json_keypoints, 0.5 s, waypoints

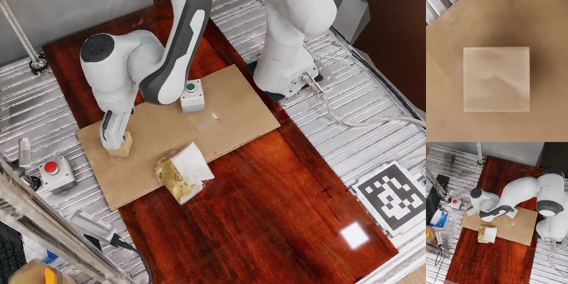R 519 28 166, 1 1 -100, -62 -79 -1, 78. Camera 568 565 975, -24 -41 -88, -87 49 2
{"arm": {"points": [518.5, 26.6, 285.8, 549.5, 66.1, 166.3, 489.1, -11.0, 165.3]}}

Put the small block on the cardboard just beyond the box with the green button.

{"arm": {"points": [551.4, 4.9, 204.0, 581.3, 43.1, 83.8, 521.5, -34.6, 84.2]}}
